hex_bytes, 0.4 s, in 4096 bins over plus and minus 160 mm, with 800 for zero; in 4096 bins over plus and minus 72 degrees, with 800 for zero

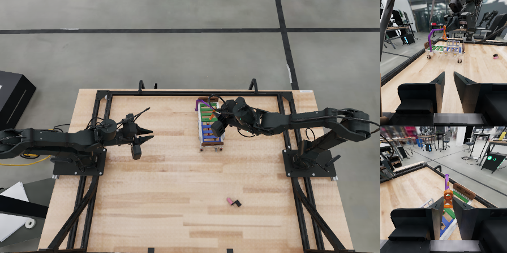R 107 846 486, -65 48 59, 67 -1 75, 15. L -168 889 404, 90 35 27, 29 1 -96, 17. Camera 1017, 0 90 44, 100 0 0

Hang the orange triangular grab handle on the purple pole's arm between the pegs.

8088158148058027FBFFF800800800800800800CBC
